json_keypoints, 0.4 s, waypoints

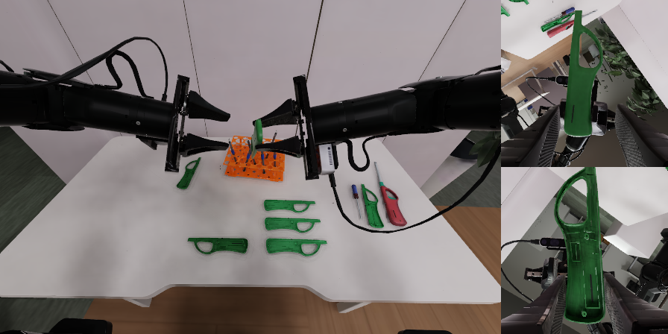R 279 -14 300, 11 95 -31, -80 -10 -60, 34. L 291 57 299, 20 -92 -33, 86 0 51, 48. Camera 22 2 479, 71 1 -70, 2 -100 1
{"right": {"points": [265.4, -127.4, 336.7, 300.5, -11.3, 316.1, 257.2, -16.7, 283.7]}, "left": {"points": [267.4, 168.3, 337.9, 320.4, 57.5, 316.2, 262.1, 57.2, 281.5]}}

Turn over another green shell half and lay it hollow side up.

{"right": {"points": [272.9, -100.9, 292.9, 282.2, 11.0, 245.4, 264.7, -10.3, 211.7]}, "left": {"points": [264.4, 169.5, 339.4, 316.6, 58.2, 317.7, 257.4, 58.7, 282.3]}}
